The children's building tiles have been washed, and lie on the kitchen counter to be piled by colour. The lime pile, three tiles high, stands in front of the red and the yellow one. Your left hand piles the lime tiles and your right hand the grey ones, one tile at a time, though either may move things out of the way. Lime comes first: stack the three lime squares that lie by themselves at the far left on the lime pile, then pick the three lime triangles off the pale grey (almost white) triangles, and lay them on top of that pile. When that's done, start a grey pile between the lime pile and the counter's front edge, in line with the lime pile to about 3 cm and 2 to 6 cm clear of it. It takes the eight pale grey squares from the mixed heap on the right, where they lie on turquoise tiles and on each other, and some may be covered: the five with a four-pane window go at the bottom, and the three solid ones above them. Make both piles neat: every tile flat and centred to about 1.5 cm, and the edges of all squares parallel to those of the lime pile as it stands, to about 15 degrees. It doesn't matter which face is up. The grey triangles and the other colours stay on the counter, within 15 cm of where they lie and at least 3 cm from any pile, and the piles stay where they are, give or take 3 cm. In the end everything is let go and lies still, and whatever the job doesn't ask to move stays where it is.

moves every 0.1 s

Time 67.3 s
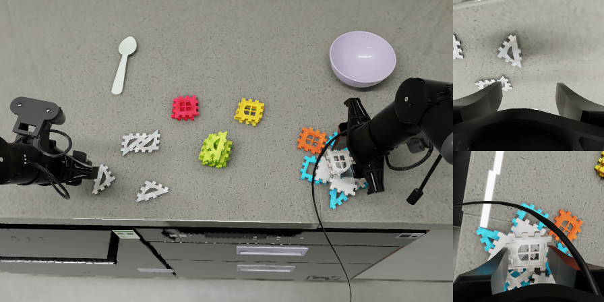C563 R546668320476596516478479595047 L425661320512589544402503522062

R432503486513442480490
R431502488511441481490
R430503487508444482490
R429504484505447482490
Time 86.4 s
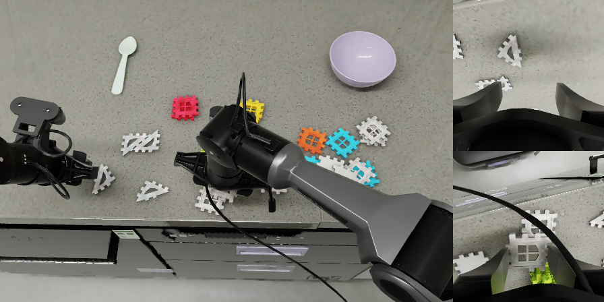C563 R494669313487598513405484525047 L425661320512589544402503522062

R472527489498503497490
R489526498498502496490
R498521502499502496490
R500511503
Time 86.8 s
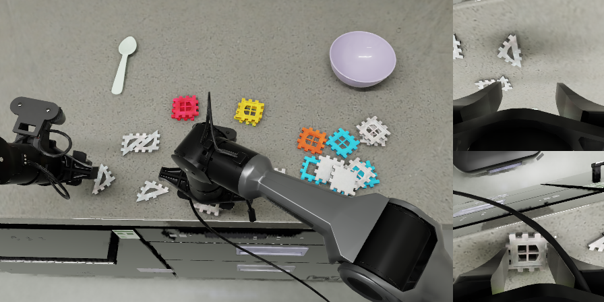C563 R490677311491599510404489527047 L425661320512589544402503522062

R500504503
R500501503
R500501503
R501501503
R501501503
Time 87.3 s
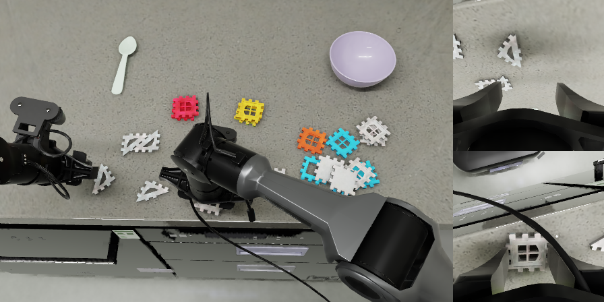C563 R490677311492599511404489527047 L425661320512589544402503522062

R500501502
hold
hold
hold
hold
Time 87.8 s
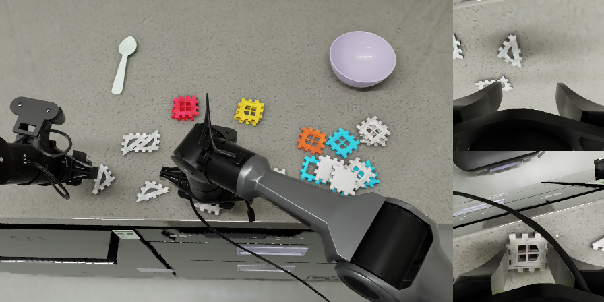C563 R490677311492599511404489528047 L425661320512589544402503522062

R500500500500500501521
R500500500500500501521
R500500499500500500516
hold
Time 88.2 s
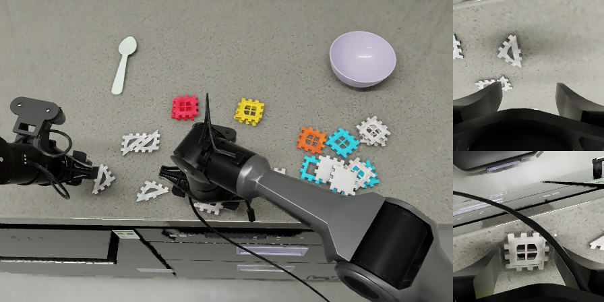C563 R489677312491599512405488528066 L425661320512589544402503522062

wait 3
R502493500500500501500
R503486500501500502500
R519480508
R536477516
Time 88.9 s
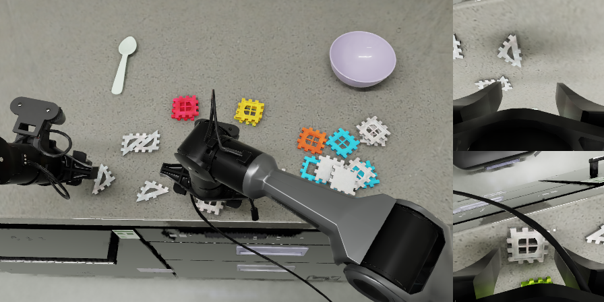C563 R492673313490599513405486527066 L425661320512589544402503522062

R557484527499505499500
R569491533498509497500
R574497534497516497500
R575499533497521498500
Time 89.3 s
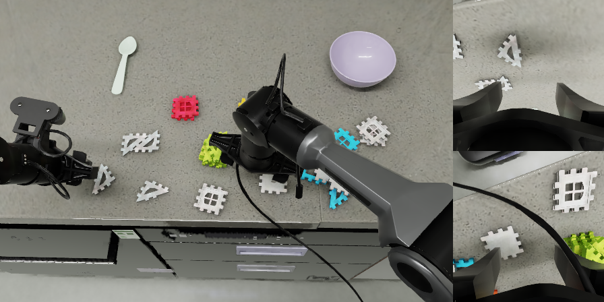C563 R514669323493599513409488540066 L425661320512589544402503522062

R575499532497525499500
R575499532498528500500
R574500532499529500500
R574500532499529500500
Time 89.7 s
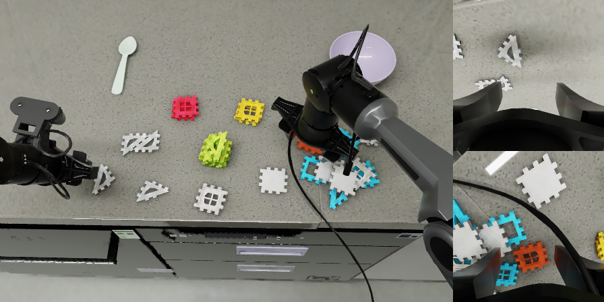C563 R540668332498599514425489566066 L425661320512589544402503522062

R574500532500524500500
R575499533501520500500
R568503531501512499500
R562508529500506498500
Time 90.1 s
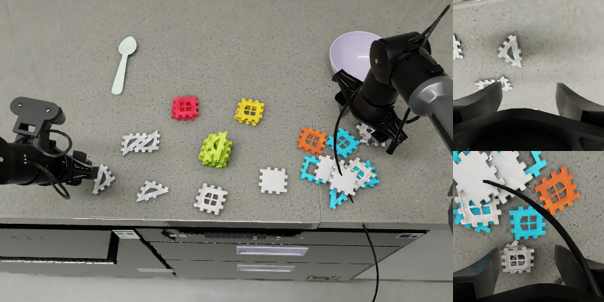C563 R563667341501599517442487581066 L425661320512589544402503522062

R541517519497501498500
R523523512494499499500
R509518506495499500500
R504510503
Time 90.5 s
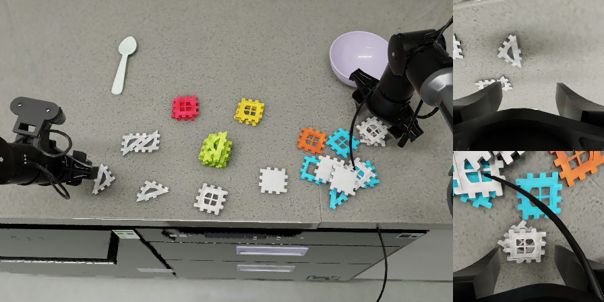C563 R571673345503599512443491581066 L425661320512589544402503522062

R503503502
R502501502
R502501502
R502502501
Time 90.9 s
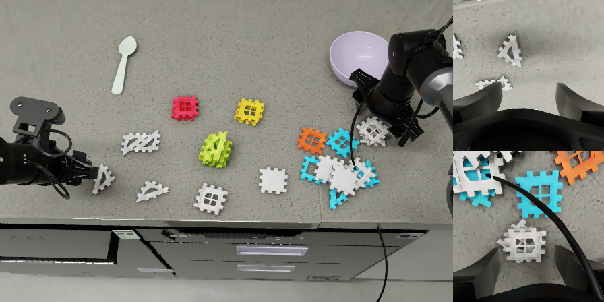C563 R572673345503599512442491581066 L425661320512589544402503522062

R501502500
hold
hold
hold
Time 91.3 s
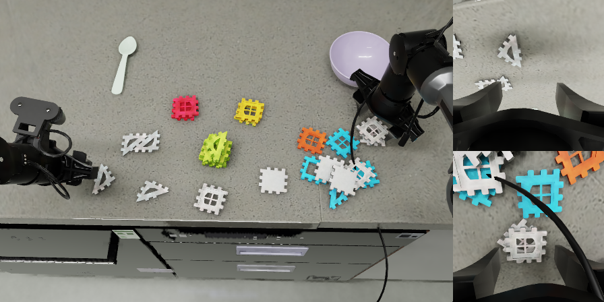C563 R572674345502599512442492581066 L425661320512589544402503522062

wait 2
R500505500
R500510500
R500513501
R501514500
R501510500
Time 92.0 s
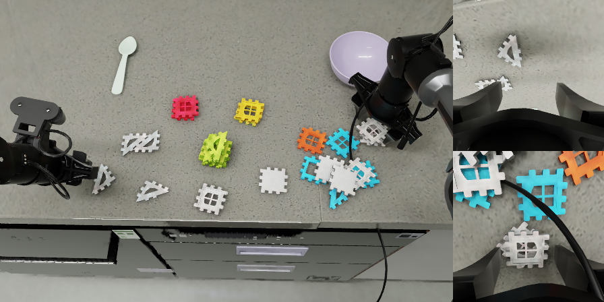C563 R572676345502599511442492581066 L425661320512589544402503522062

R500506500
R500504499
R500503499
R500503499
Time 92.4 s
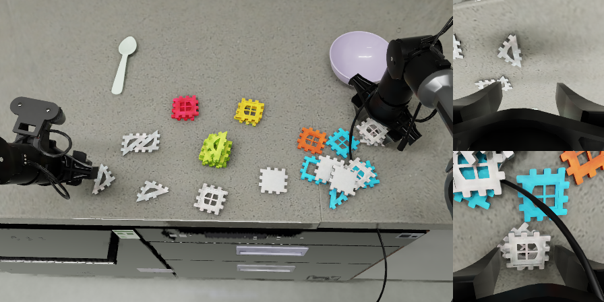C563 R572677345502599511442492581066 L425661320512589544402503522062

R500503500
R500502500
hold
hold
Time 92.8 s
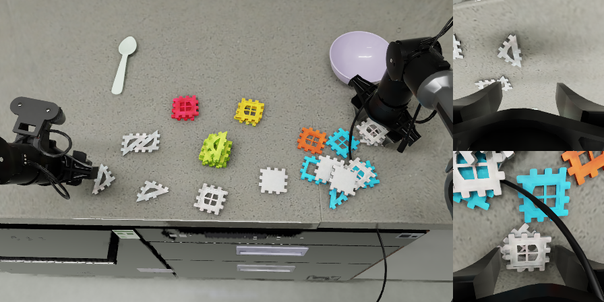C563 R572678345502599511442492581066 L425661320512589544402503522062

hold
hold
R500500500499500500460
R500500500499500500460
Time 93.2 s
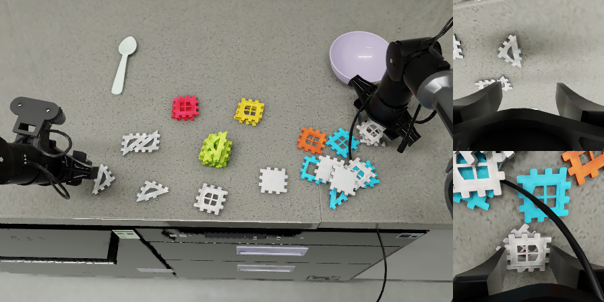C563 R572678345502599511442492581049 L425661320512589544402503522062

R500500500499500500460
R500499501500500500460
R500499501500500500460
R500499501500500500460
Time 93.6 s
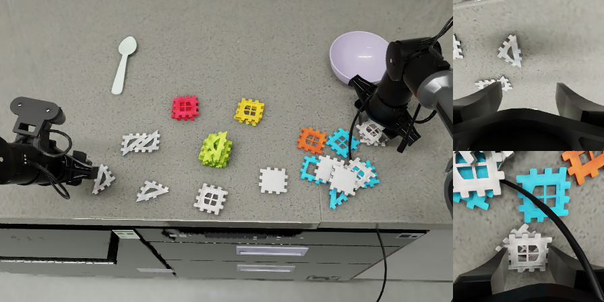C563 R572678345502599511442492581047 L425661320512589544402503522062

R500491500
R500483500
R500479499502500500490
R500478499504500500490
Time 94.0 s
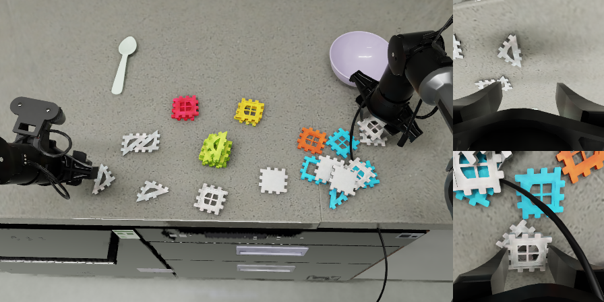C563 R572674345502599512443492581047 L425661320512589544402503522062

R499483499504499500490
R500489499
R500494498
R500496498
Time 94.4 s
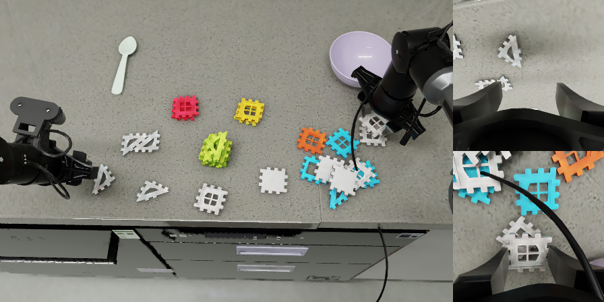C563 R572672346502599514442490581047 L425661320512589544402503522062

R500496498
R500496498
R500497498
hold
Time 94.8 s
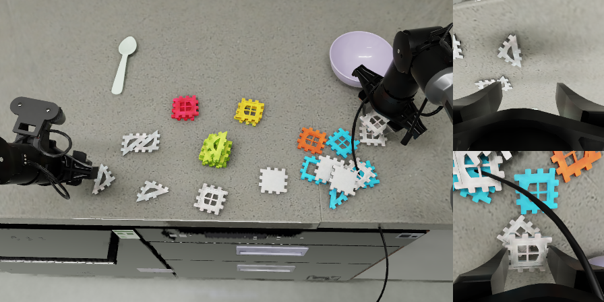C563 R572671345502599515442489581047 L425661320512589544402503522062

hold
hold
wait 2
R492494497501498500490
R484488493502496500490
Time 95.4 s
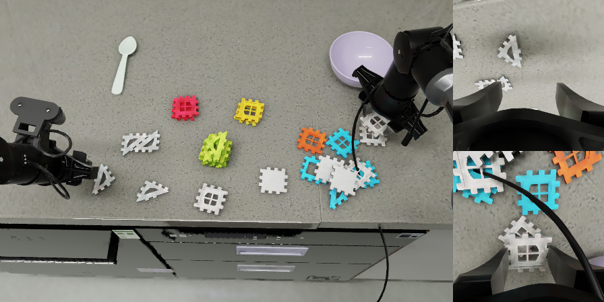C563 R571670345502599515442489580047 L425661320512589544402503522062

R462490483500479499490
R443495474498463498490
R437500471496446497490
R438503471496437497490
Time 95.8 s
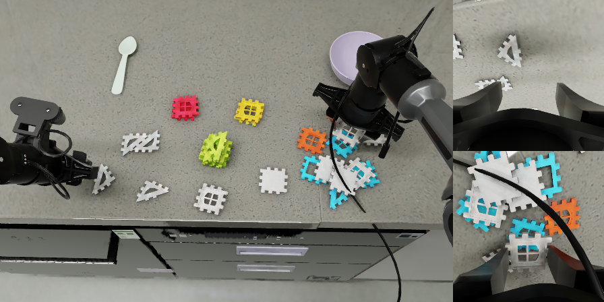C563 R554667339497599513413491548047 L425661320512589544402503522062

R443503473497433498490
R447503474497432499490
R447503475498431499490
R447503476499431499490
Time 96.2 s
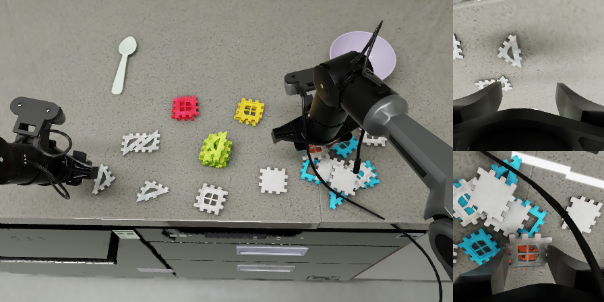C563 R535668333491599505404493472047 L425661320512589544402503522062

R444503474500431500490
R440503472500431501490
R432502469501438502490
R425503467502444502490
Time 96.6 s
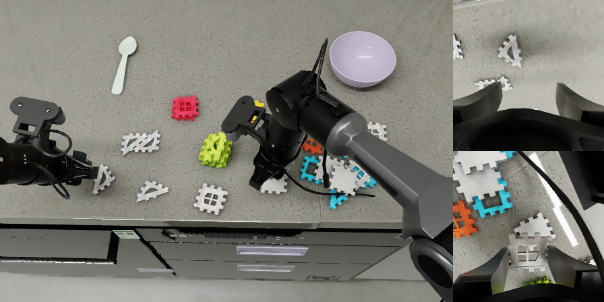C563 R514667325490599498451494413047 L425661320512589544402503522062

R422504465502465503490
R422505465501482504490
R438513473499495503490
R455520480497500501490
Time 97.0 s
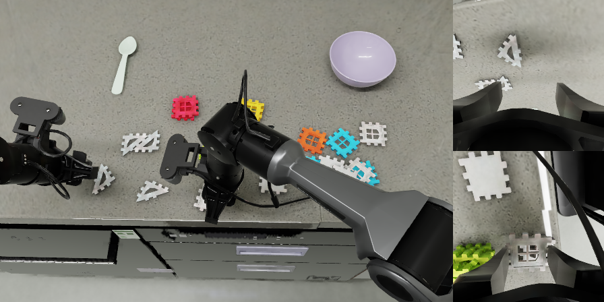C563 R490670315489599497475494403047 L425661320512589544402503522062

R475522490496502499490
R487519496497503499490
R493510499498502500490
R493503499
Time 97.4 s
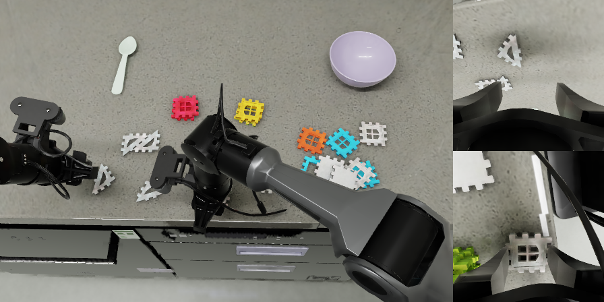C563 R487676313492600494474492404047 L425661320512589544402503522062

R494500499
R494500499
R494500499
R494500499
R495500500
R496500500
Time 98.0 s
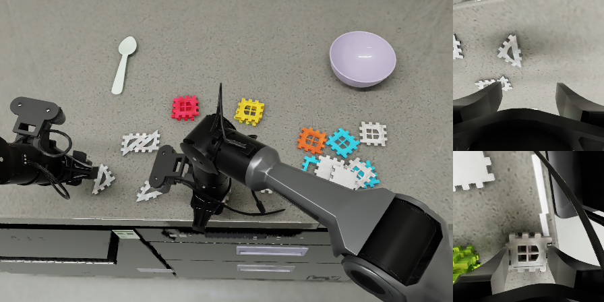C563 R487676314492599494474492404047 L425661320512589544402503522062

R497500499
R498500499
hold
hold
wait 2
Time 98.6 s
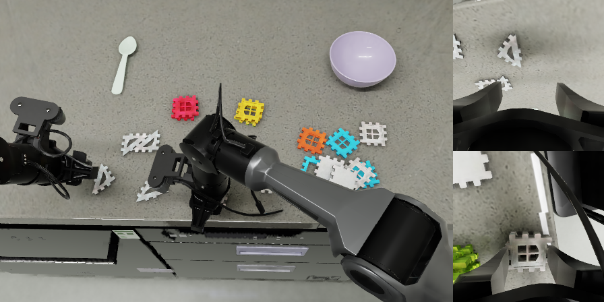C563 R486676313491599494473492404047 L425661320512589544402503522062

R500500500500500501521
R500500500500500501521
R500500500500500500516
hold
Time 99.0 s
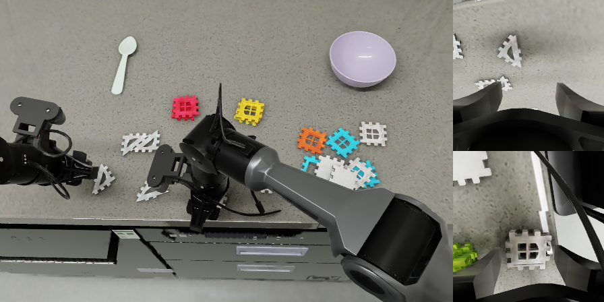C563 R486676314490599494473492404066 L425661320512589544402503522062

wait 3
R502493500500500501500
R503485501501500502500
R520481509
R538479517502501501500
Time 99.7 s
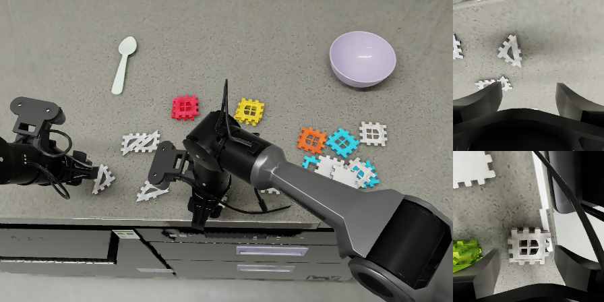C563 R488672315488599496473492404066 L425661320512589544402503522062

R559486527500510499500
R571493533498519497500
R576498535497533497500
R577500535496544498500
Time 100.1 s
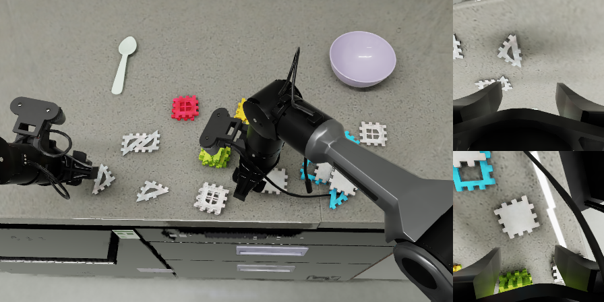C563 R511669325488599497450491414066 L425661320512589544402503522062

R577501534497555499500
R578501534497561499500
R578501534498561500500
R578501534499559500500
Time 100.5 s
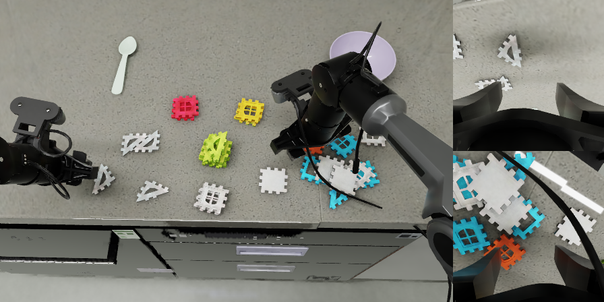C563 R538668335487599503407489465066 L425661320512589544402503522062

R579501533500550499500
R579500533501541499500
R571506532501526498500
R565512529499514498500
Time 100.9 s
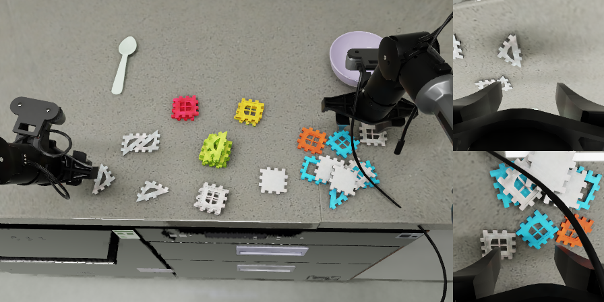C563 R563668344490599510401489509066 L425661320512589544402503522062

R543521519498505498500
R525526510
R511519505
R505511503
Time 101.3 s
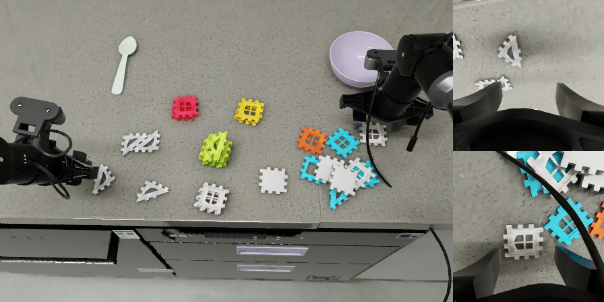C563 R571674347491599508401490512066 L425661320512589544402503522062

R504506501
R505505500
R505505500
R504505500
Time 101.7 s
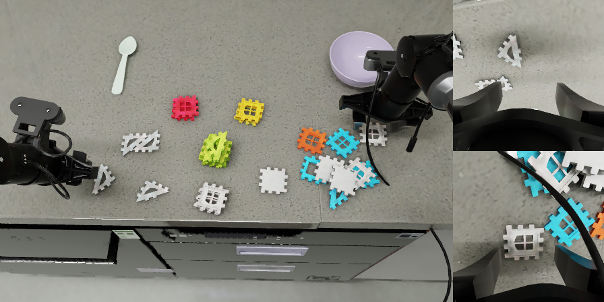C563 R571674347491599508401490511066 L425661320512589544402503522062

R504504501
R504503500
R503502500
R502501500
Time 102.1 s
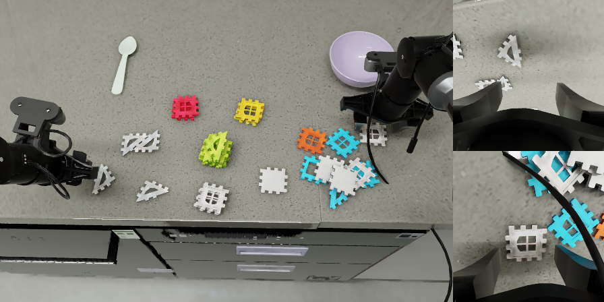C563 R571675347492599508401491511066 L425661320512589544402503522062

hold
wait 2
R500505500
R500510500
R500512500
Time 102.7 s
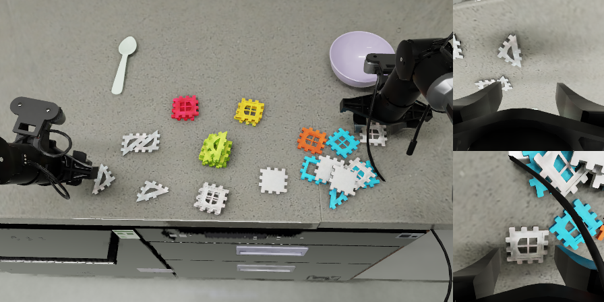C563 R572677347492599508401491511066 L425661320512589544402503522062

R500511501
R500507501
R500503501
hold
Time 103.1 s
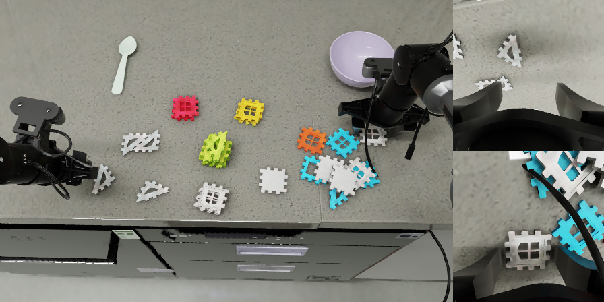C563 R572679347492599508401491511066 L425661320512589544402503522062

hold
hold
R500499500500500500460
R500499500500500500460
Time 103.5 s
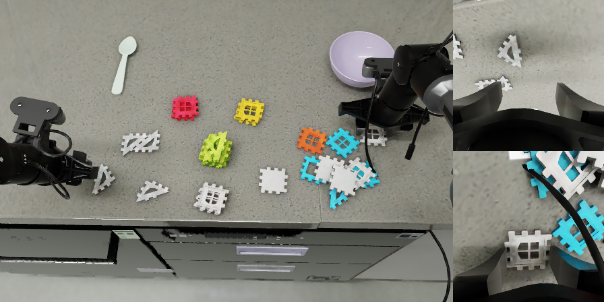C563 R572679347492599508401491511049 L425661320512589544402503522062

R500499500500500500460
R500499500500500500460
R500499500500500500460
R500500500500500500460
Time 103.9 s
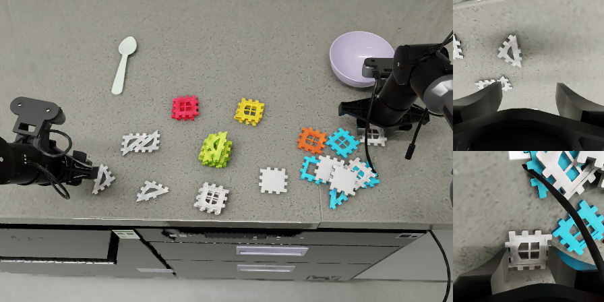C563 R572679347492599508401491511047 L425661320512589544402503522062

R500491500
R500483500
R500479500
R500476499
R500481499
